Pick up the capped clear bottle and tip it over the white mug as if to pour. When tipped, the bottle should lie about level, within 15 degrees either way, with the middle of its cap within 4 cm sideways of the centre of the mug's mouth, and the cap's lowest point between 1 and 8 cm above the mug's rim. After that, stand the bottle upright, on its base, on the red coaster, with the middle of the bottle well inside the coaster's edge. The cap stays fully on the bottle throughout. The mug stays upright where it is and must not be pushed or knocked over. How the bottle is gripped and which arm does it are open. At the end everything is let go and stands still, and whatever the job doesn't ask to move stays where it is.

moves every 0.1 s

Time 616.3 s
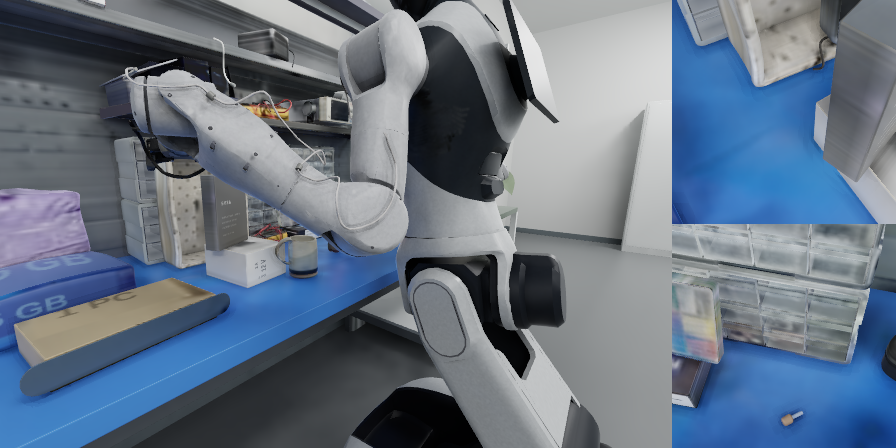C511 R532466580414526545546499589121e631506524 L418493421460527588591500541120e509518366

R502505496499497498500
R505510492499494495500
R510518487497491491500
R513523482496488489500
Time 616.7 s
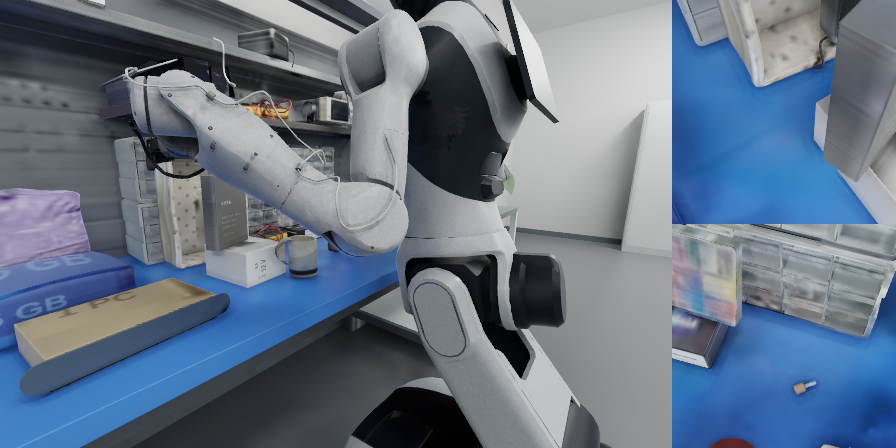C511 R534471575413535534535497594120e634505523 L418493421460527588591500541120e509518366

R515524481497487488500
R515524482497487488500e523482499
R510514490498492492500e524480500
R509514492498494493500
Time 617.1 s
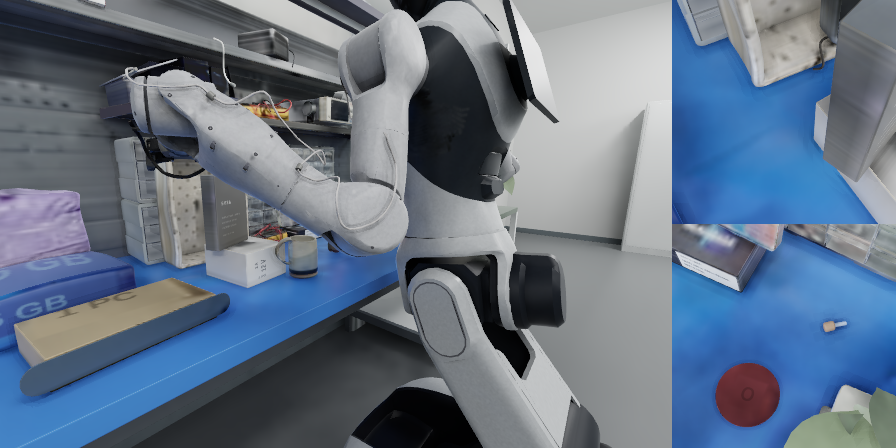C511 R539478568414548519520497598120e641499523 L418493421460527588591500541120e509518366

R508515489498493493500
R508515490498493493500e516483500
R506510493498494495500e518480501
R506510495499496495500
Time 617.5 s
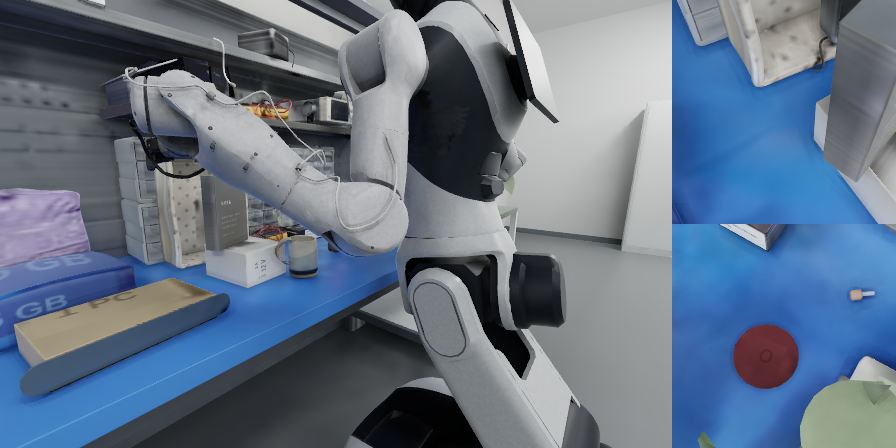C511 R541483564417555509510498599120e645494523 L418493421460527588591500541120e509518366

R505509495499497496500
R504507495499497496500e509487500
R503506496499497497500e511484501
R504507497499497497500
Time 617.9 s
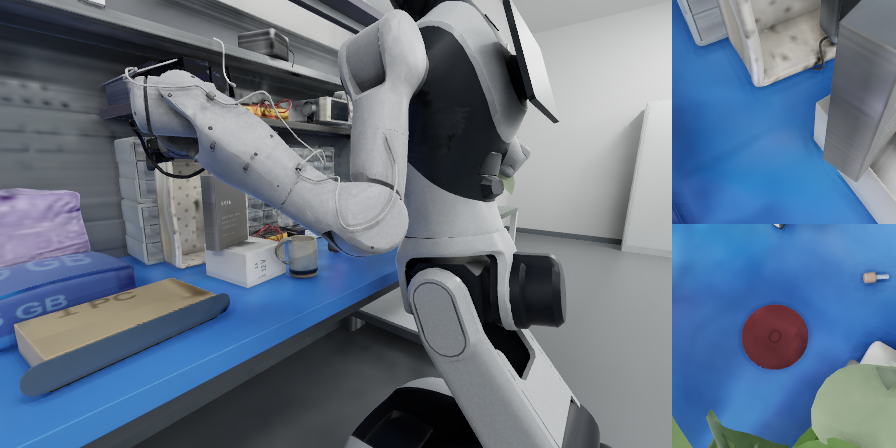C511 R543485563419558506506499600120e648491523 L418493421460527588591500541120e509518366

R504507496499497497500
R503505496499497497500
R502503498e507488501
R501502500e507490500
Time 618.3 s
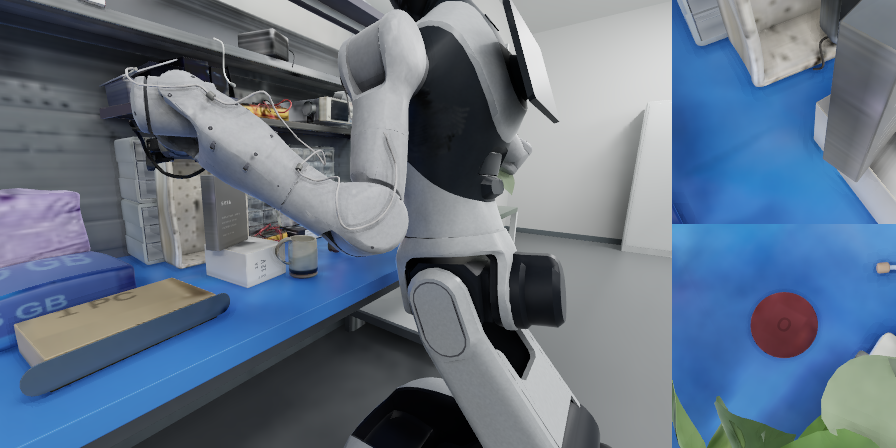C511 R544487561420561502503500600120e650488523 L418493421460527588591500541120e509518366

R501502501
hold
hold
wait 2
L506503502500501500500
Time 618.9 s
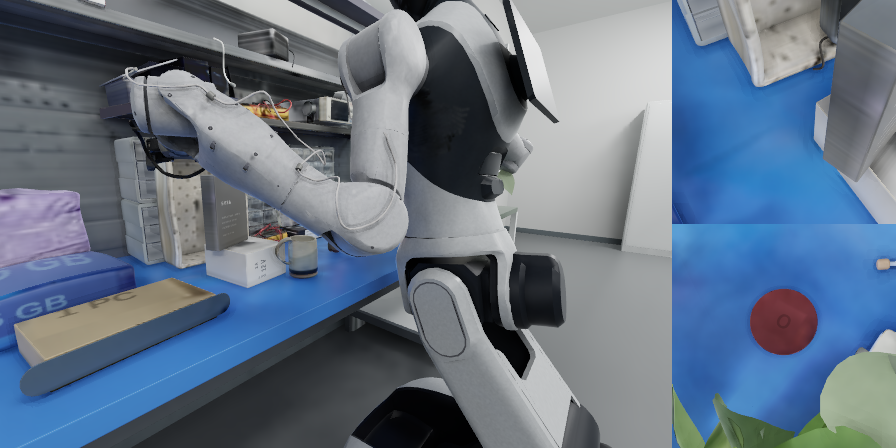C511 R544487561421561502503500600120e650487523 L419494421460527588591500541120e510518365

L513506504500503500500
L523511507501505500500e523495484
L530515509501506500500e530493481
L534520510499507499500
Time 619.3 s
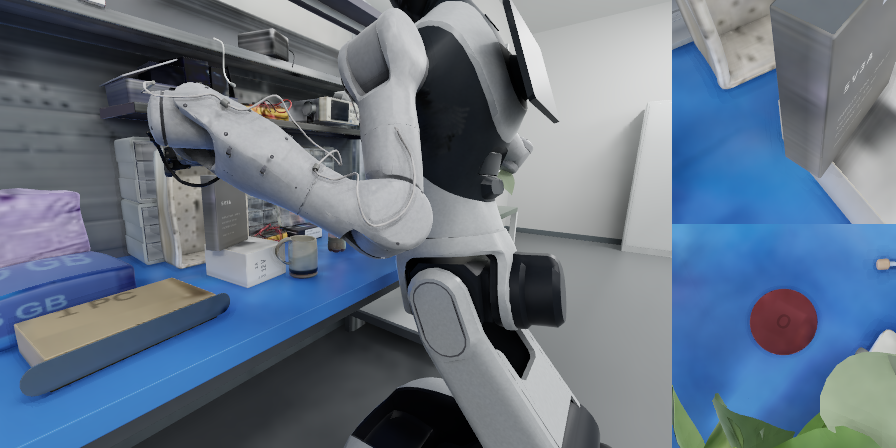C511 R544487561421561502502500600120e650487523 L428498423466525591594500535120e518516361

L533518511500507499500
L532516513501507499500
L532516514501507499500e527471457
L534519514499508499500
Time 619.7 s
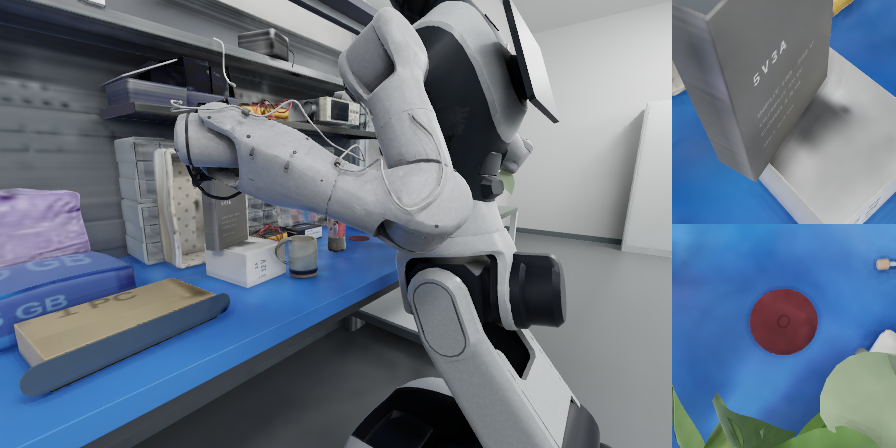C511 R544487561421561502502500600120e650487523 L440503429475523594597500526120e528511353

L534520515498508498500
L533517517499508499500
L532515518500508499500e510480481
L532515519500508499500
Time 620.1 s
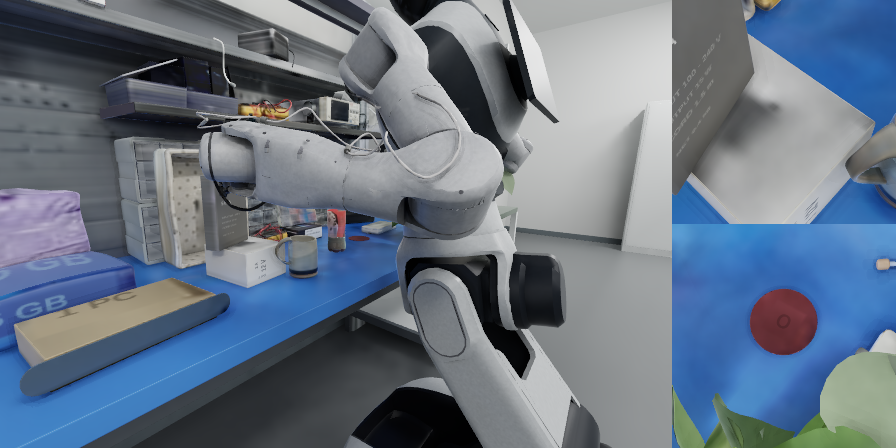C511 R544487561421561502502500600120e650487523 L452509435485524596599500516120e533503344

L531515520500507499500
L530513522501507499500e505494495
L529512523502507499500e502495495
L528512523501508499500
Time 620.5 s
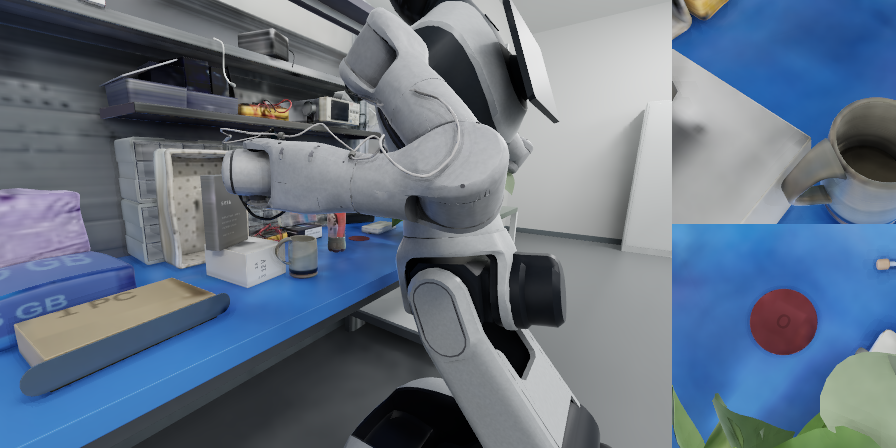C511 R544487561421561502502500600120e650487523 L464515443494523597600499506120e535501343

L527511524501508499500
L526508526501507500500
L525507528502507500500e489499495
L524507529502507500500e481497491
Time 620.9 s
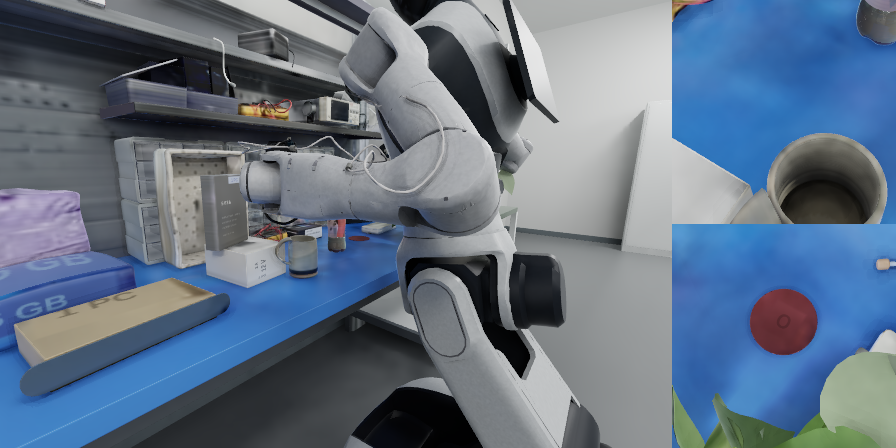C511 R544487561421561502502500600120e650487523 L472517452502521598600500498120e533503344

L525511528500508499500
L523508529501508499500
L520506530501507500500e475506501
L519506531501507500500e469504500
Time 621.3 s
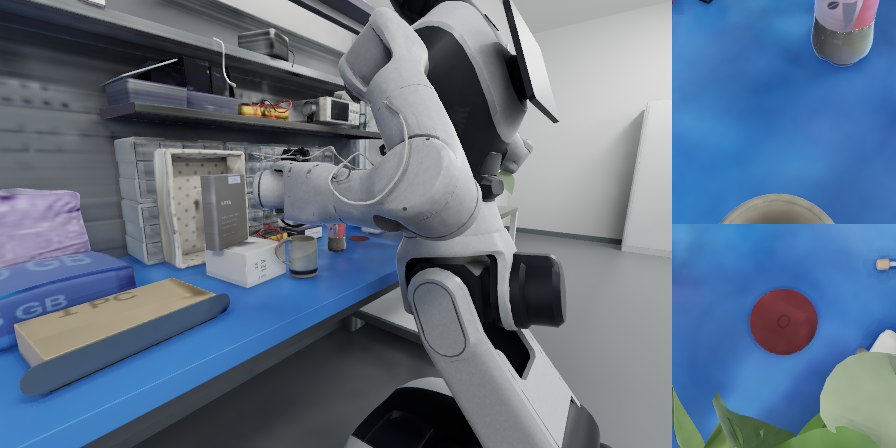C511 R544487561421561502502500600120e650487523 L482522465513521597599499487120e525505344

L521507531501508500500
L518506533501507500500
L516505532501507500500e468509512
L510501521501504500500e469500502
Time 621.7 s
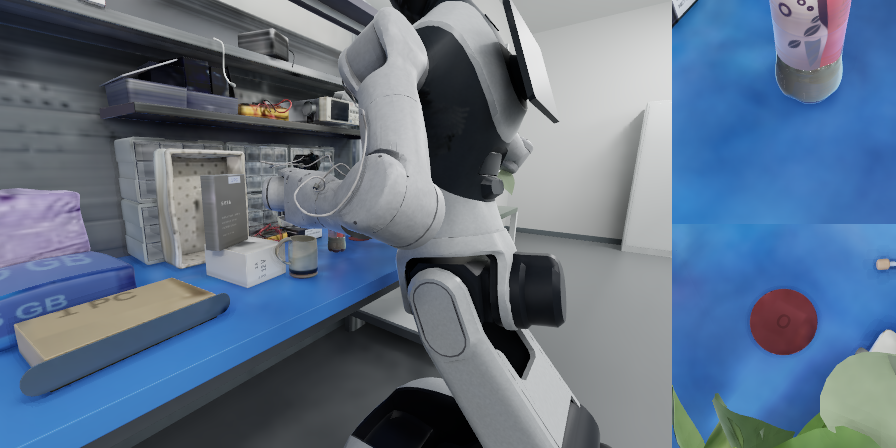C511 R544487561421561502502500600120e650487523 L489524476521520596598499479120e515508348

L509503517500503500500
L509503518
L508502519
L505501514501501500500e487503506
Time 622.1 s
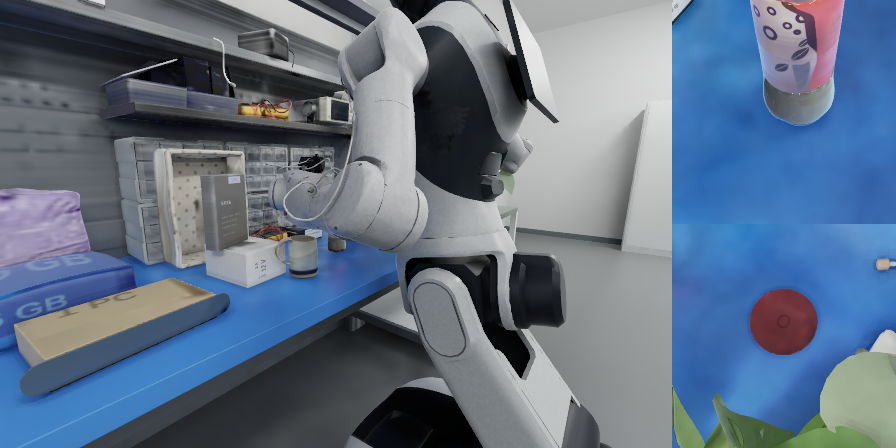C511 R544487561421561502502500600120e650487523 L492525482523520595597499476120e511511351

L504500512e485500504
L503502509
L504501509
L502501507
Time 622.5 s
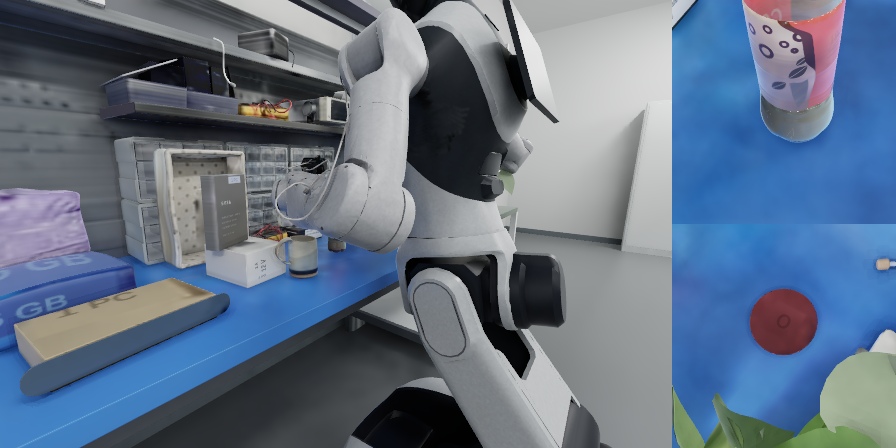C511 R544487561421561502502500600120e650487523 L493525487524519595597499475120e507511353

L502500507
L502501507
L502501507
L502500505e495501502
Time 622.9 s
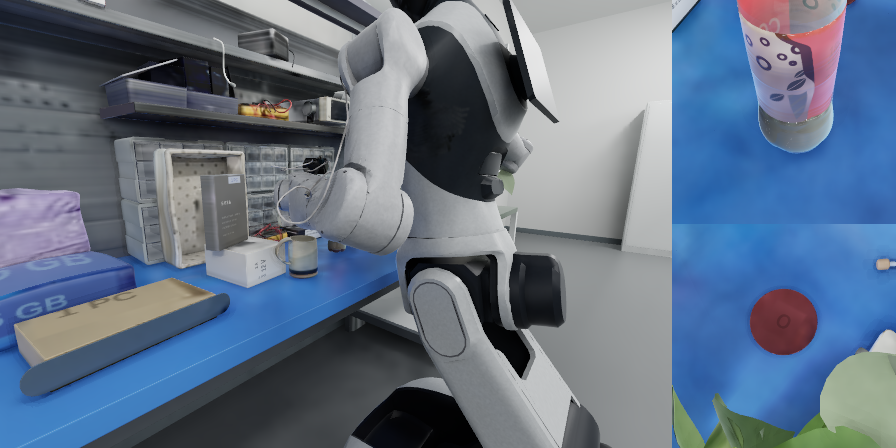C511 R544487561421561502502500600120e650487523 L494526489524519595597499475120e507513355

L501500503e495499500
hold
hold
hold
hold
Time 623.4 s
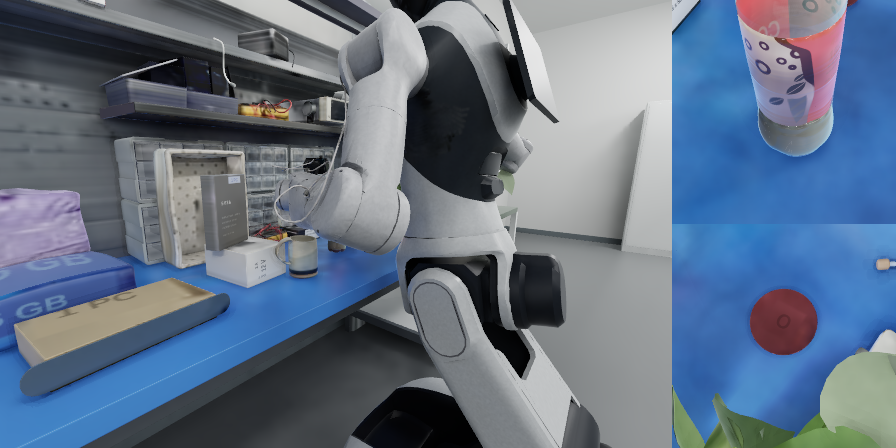C511 R544487561421561502502500600120e650487523 L495526490524519595597499476120e506513356

L502502508499500501483
L504504516497500501483
L508506525496500501489
L509508530496500501500
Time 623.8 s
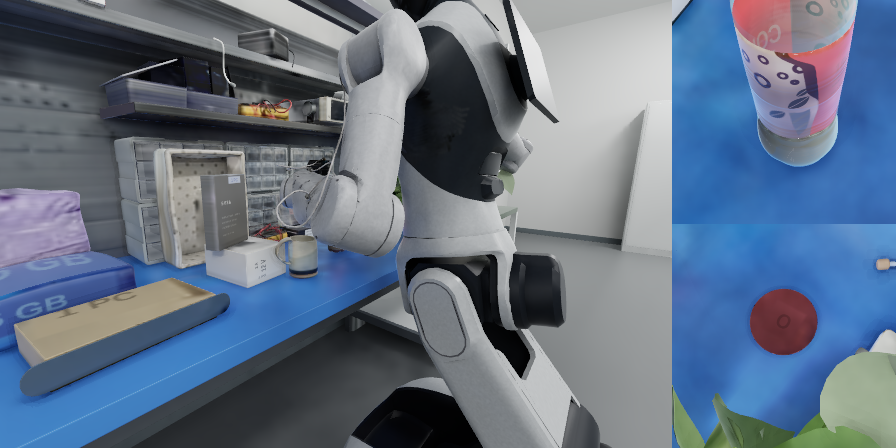C511 R544487561421561502502500600120e650487523 L496528497523524594597499476104e505516362

L510511532497501501500
L509512531497501501500
L506508519
L505507516
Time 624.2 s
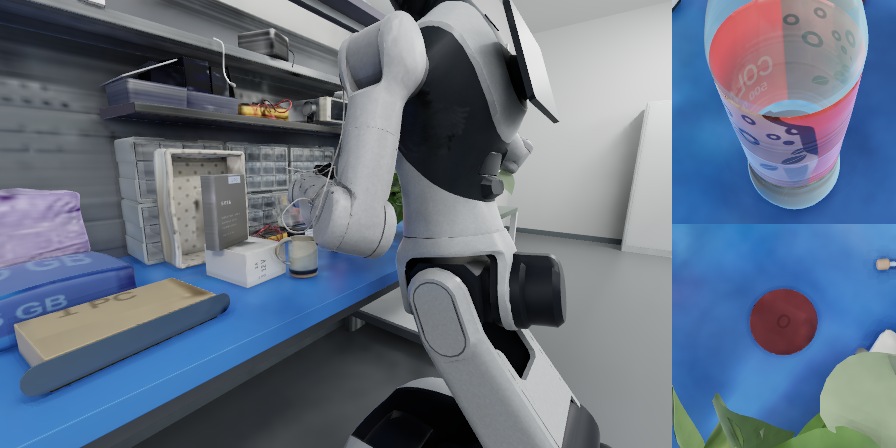C511 R544487561421561502502500600120e650487523 L499533506524528593597500475104e505520371

L504511516
L505510516
L504507512
L503506510500500500487
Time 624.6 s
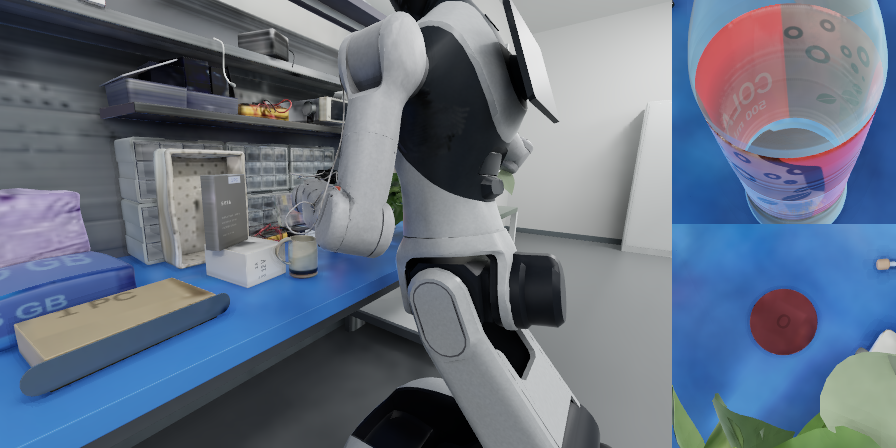C511 R544487561421561502502500600120e650487523 L501536512524528593597500475102e505521376

L502506508500500500487
L502505507500500500492
L501504506
L502504505
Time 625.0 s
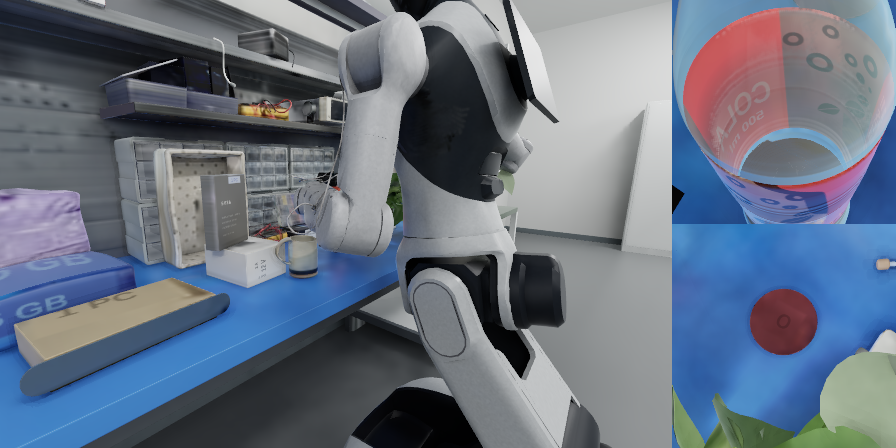C511 R544487561421561502502500600120e650487523 L501538514524528593597500475092e505521378

L501504505
L502504505
L501502505
L501501503500500499460
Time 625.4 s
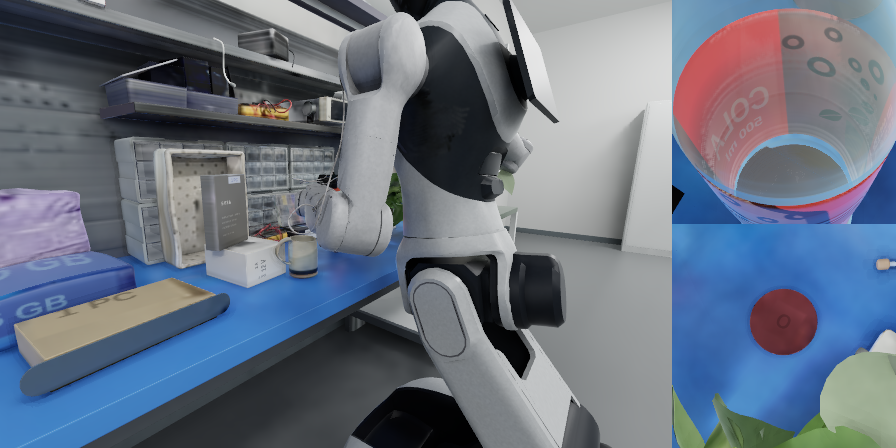C511 R544487561421561502502500600120e650487523 L502540516524528593597500475086e505522380

L500500501500500500460
L500500500500500500460
L500500500500500500460
L500500500500500500460
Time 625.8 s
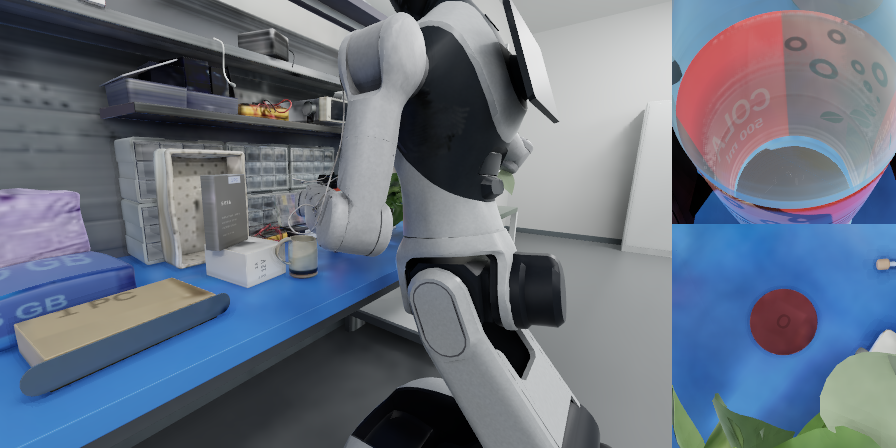C511 R544487561421561502502500600120e650487523 L502540516524528593597499475068e505522380

L500500500500500500460
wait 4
L500489500
L500478500
L498463495
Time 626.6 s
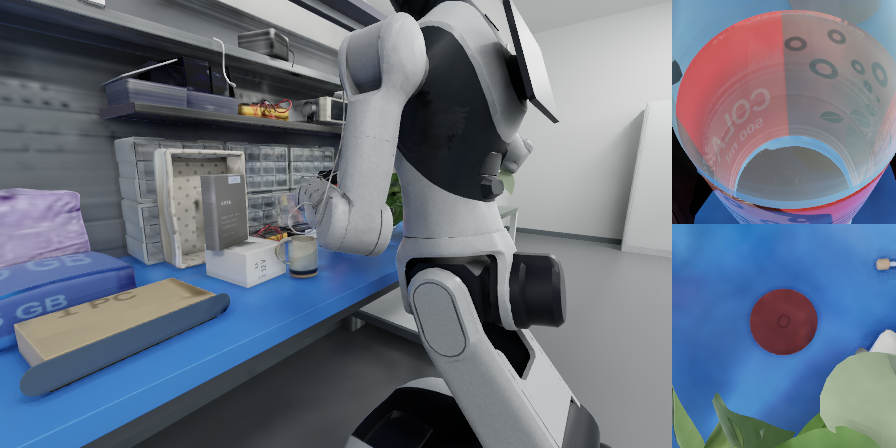C511 R544487561421561502502500600120e650487523 L502537516524529593597499475068e505522380

L495457490
L495472493
L498489498
hold
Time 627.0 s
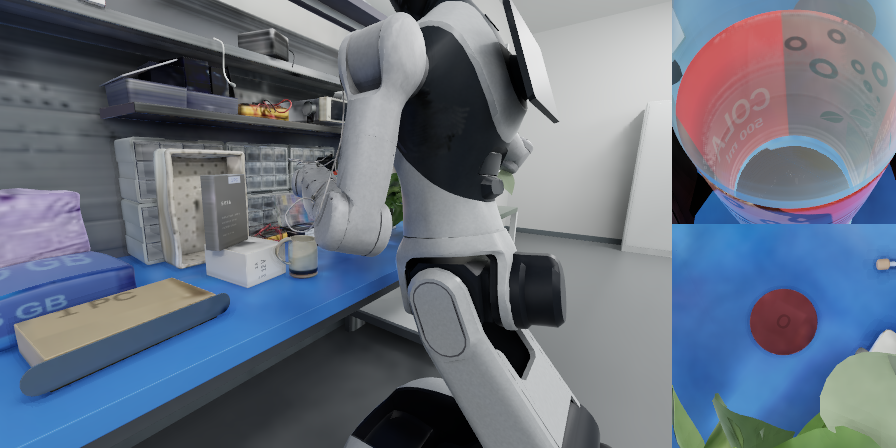C511 R544487561421561502502500600120e650487523 L501526513524528593597499475068e505521379

hold
hold
L501499493501499500490
L501500486501498499490
L500502475501496495490
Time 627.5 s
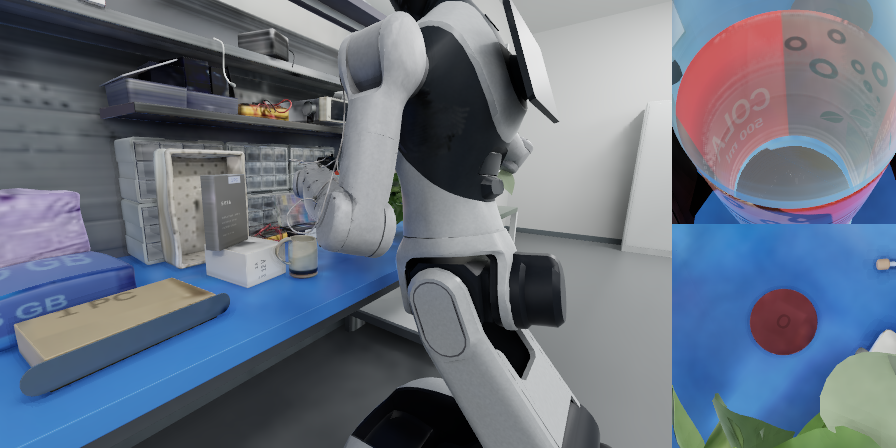C511 R544487561421561502502500600120e650487523 L501526510522527594597498477068e507521374

L500501468502494491490
L501503465503494487490
L501503465504494483490
L500504465504493482490
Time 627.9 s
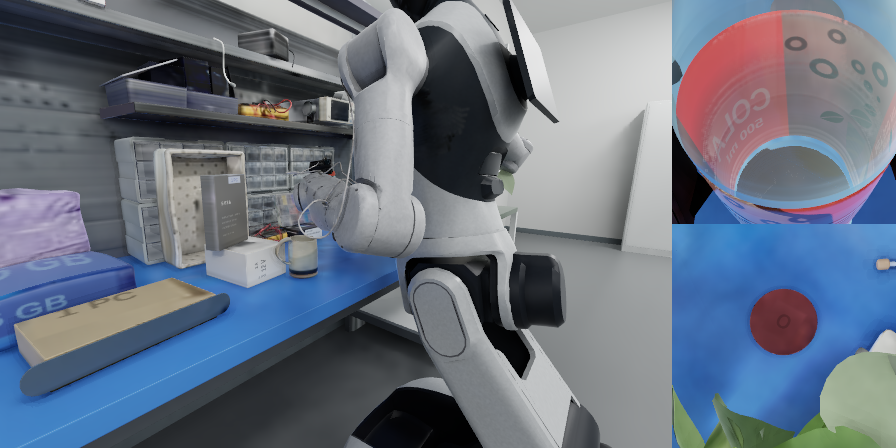C511 R544487561421561502502500600120e650487523 L501526497519517597597479485068e515516361

L501504465503493482490
L501503467503494482490
L501503469503495482490
L501503473502495482490
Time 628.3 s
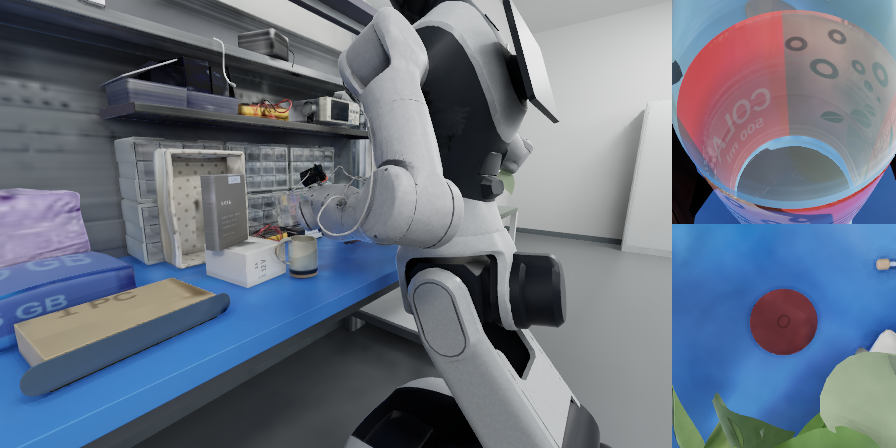C511 R544487561421561502502500600120e650487523 L500526485514509599590458491068e522511351

L501503475502494481490
L500501479502495481490
L501502481501495481490
L500502485501496482490e516491493
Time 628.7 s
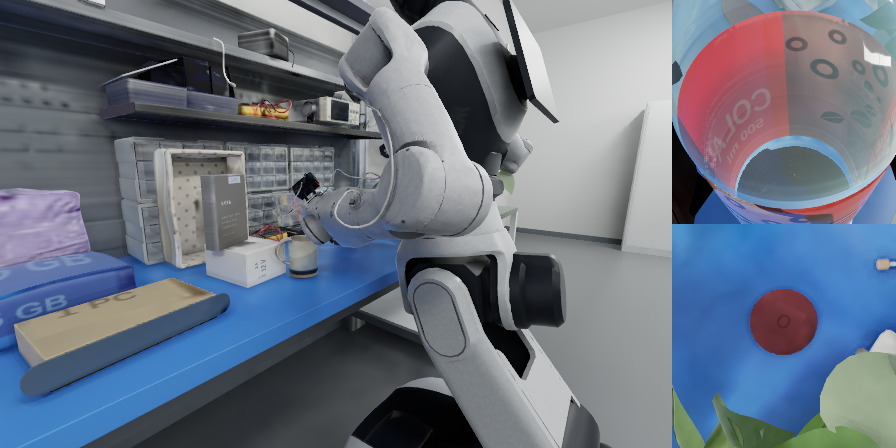C511 R544487561421561502502500600120e650487523 L500526477508503600576435496068e528505345

L501502488501496481490e515492495
L500501491501495481490
L501502493501496481490
L501501494501497481490
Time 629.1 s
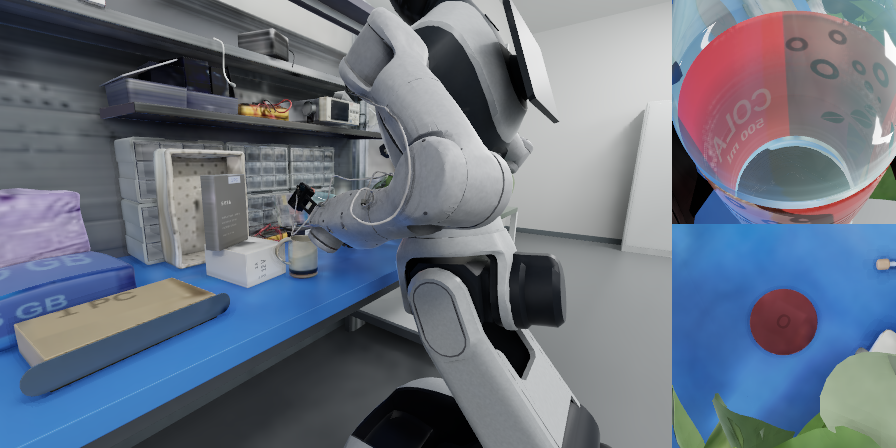C511 R544487561421561502502500600120e650487523 L499526473503500600556417498068e532502343

L501502494500497481490
L501502493500498481490
L502500493500499481490
L502500494500499481490
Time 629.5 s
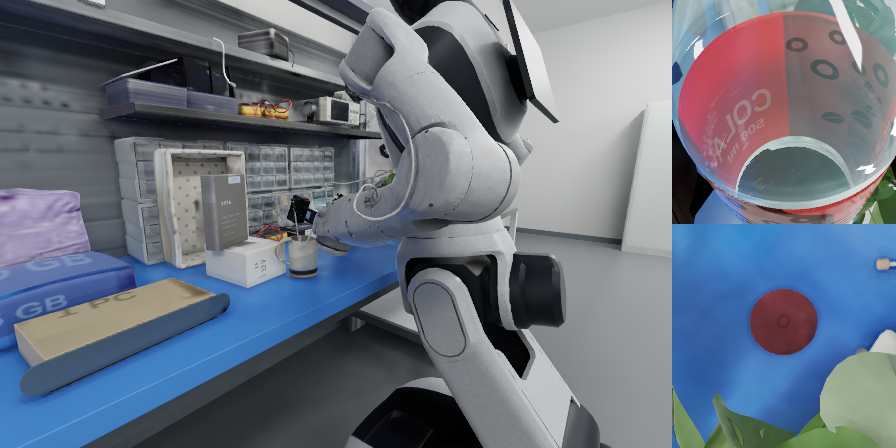C511 R544487561421561502502500600120e650487523 L498526470498499600526404500068e533500341

L502500494500499481490
L502501494500499482490
L502500493501500483490
L501500496501500490490
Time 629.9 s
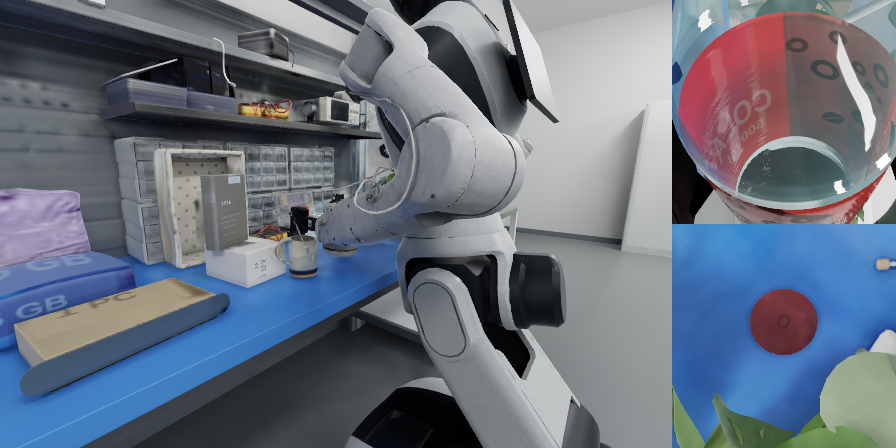C511 R544487561421561502502500600120e650487523 L498526468497499600502400499068e533497339

L500501496500500495490
L500501494500500494490
L501501495500501496490
hold
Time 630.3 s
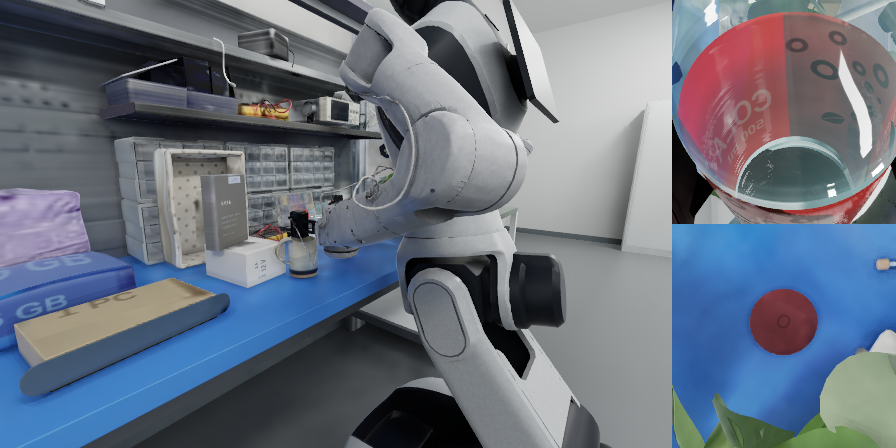C511 R544487561421561502502500600120e650487523 L498527466497499600496400499068e532496338

hold
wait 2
L499499502500500504490
L499499504499500508490
L497499508497500514490
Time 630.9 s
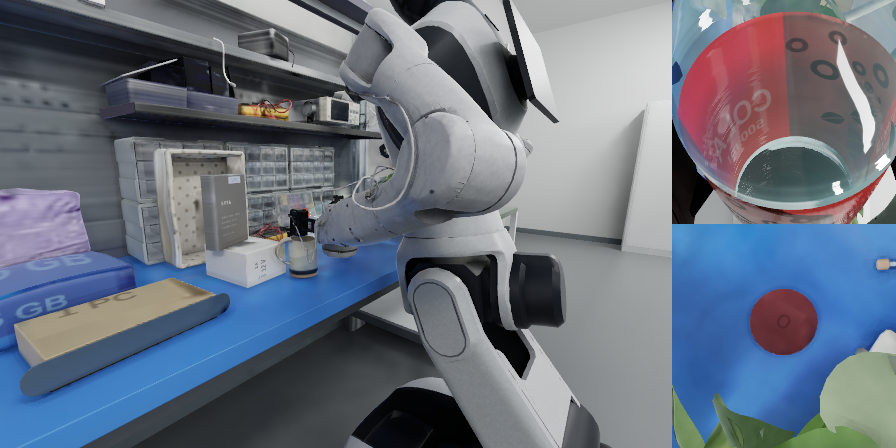C511 R544487561421561502502500600120e650487523 L498527467498502600505400502068e532497338

L496498512497500518490
L494496516498500520490
L494497520498500520490
L493496525498501519490
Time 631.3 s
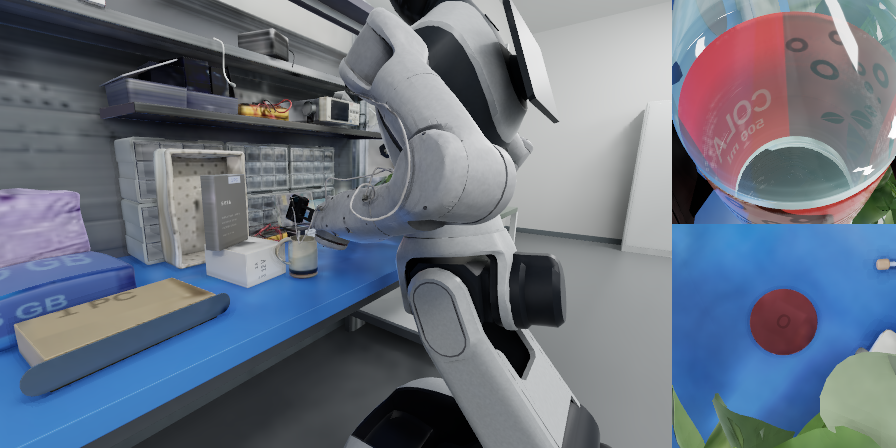C511 R544487561421561502502500600120e650487523 L497528474498506600533406506068e532501342

L493496528499502519490
L493496531500502520490
L494497534500502520490
L495496536501504519490
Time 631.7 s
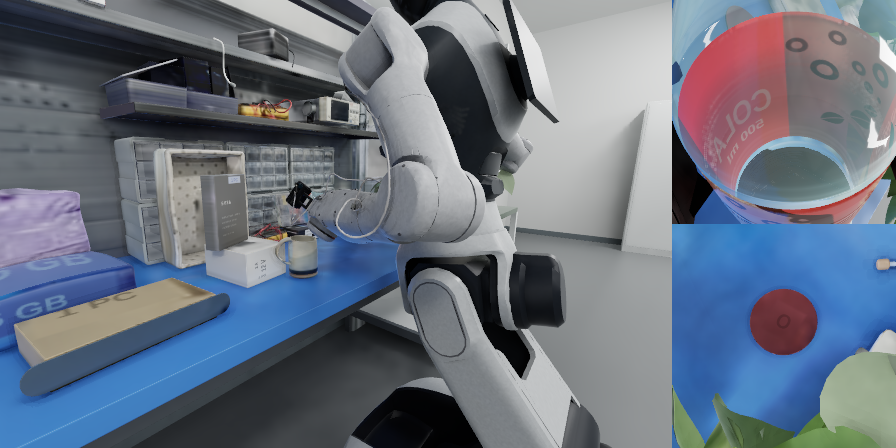C511 R544487561421561502502500600120e650487523 L495527486499507600559419506068e527510351

L495496537501505519490
L497497537501505519490e484521532
L499496537501506519490e484518533
L501496537500506519490
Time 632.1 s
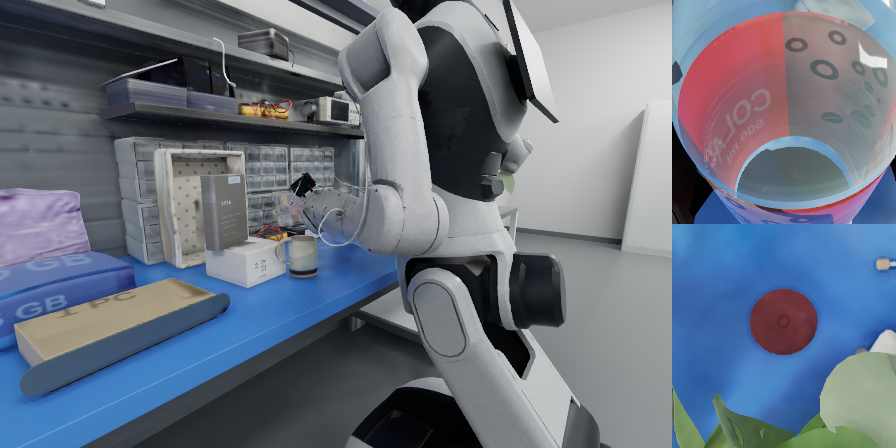C511 R544487561421561502502500600120e650487523 L495528500505508600579439501068e520517363

L501496536500506519490
L503496536499507518490
L504497535499508519490
L506496535499508519490
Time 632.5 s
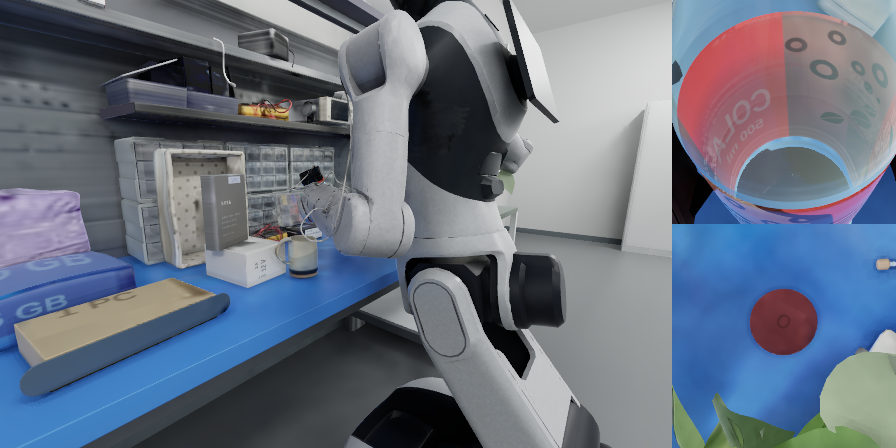C511 R544487561421561502502500600120e650487523 L496528512511513599591459495068e513521373

L508497535498508518490
L509496535497508518490
L510496534497508518490
L512495534497509517490
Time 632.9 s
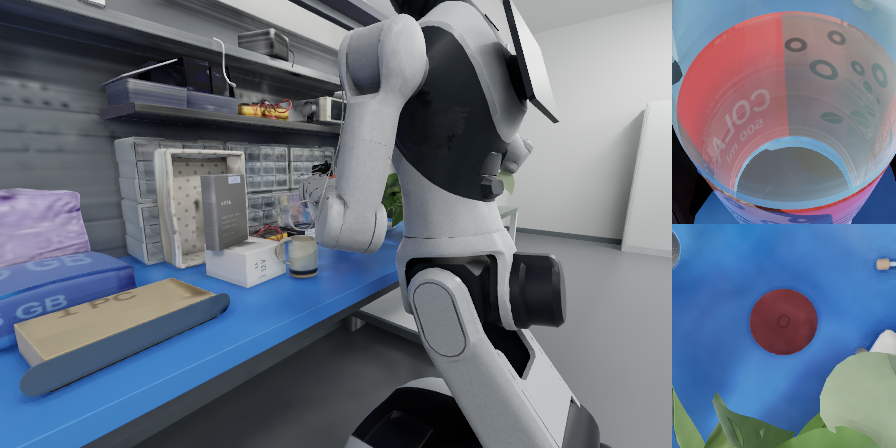C511 R544487561421561502502500600120e650487523 L501529526519523596598486484068e503522388

L514496535497510516490
L516495535499509511490
L517496535499509506490e494495539
L519497534500509503490
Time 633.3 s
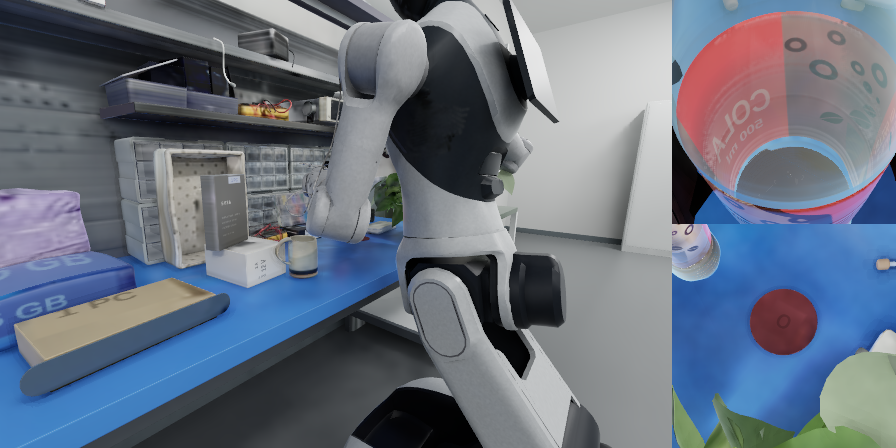C511 R544487561421561502502500600120e650487523 L507529539528528592596499471068e499520403

L518496534501508501490
L520498532500508500490
L521498531500508500490
L523497530501509500490
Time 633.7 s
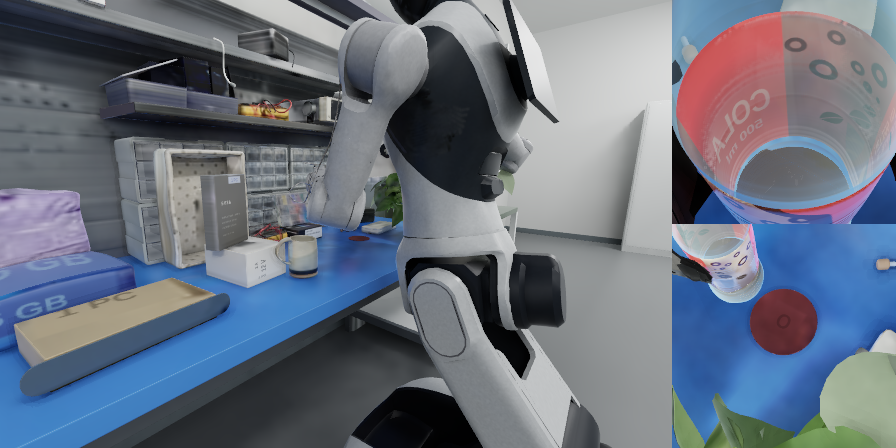C511 R544487561421561502502500600120e650487523 L516529551539528588592499460068e498517417

L523497529501509500490
L520502525500509501490
L517505520500508501490
L508504512500504501490
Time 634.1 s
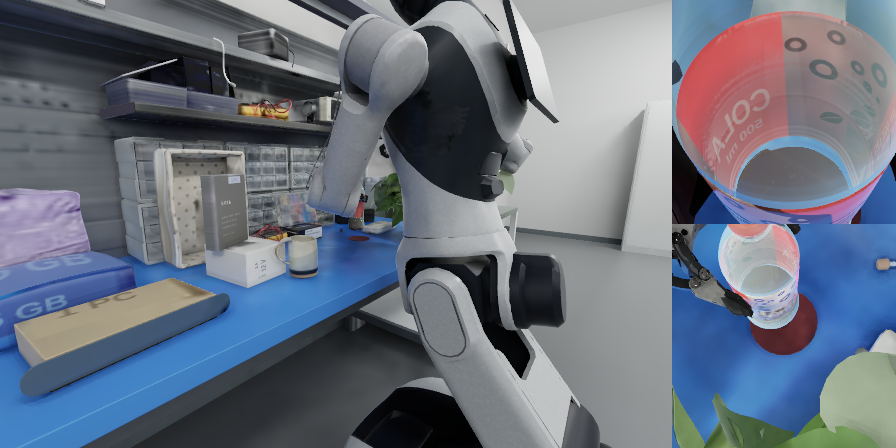C511 R544487561421561502502500600120e650487523 L523530559548528583587499450068e497511427

L505508507500503500490
L505511505
L505514505500502500490
L503507504e494493506
